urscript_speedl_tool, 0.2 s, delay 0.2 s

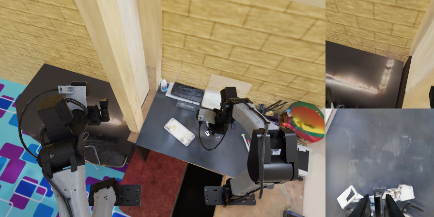R 211 850 298, -27 96 3, 19 2 98, 17. L -237 568 287, 1 55 83, 100 -1 0, 98. Camera 868, 0 91 42, 100 1 0

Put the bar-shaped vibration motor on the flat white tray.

speedl(in_tool([0.001, 0.000, -0.002, 0.00, 0.00, 0.00]), a=5) # right
rq_move(251) # right
speedl(in_tool([0.000, 0.000, 0.000, 0.00, 0.00, 0.00]), a=5) # left
rq_move(0) # left
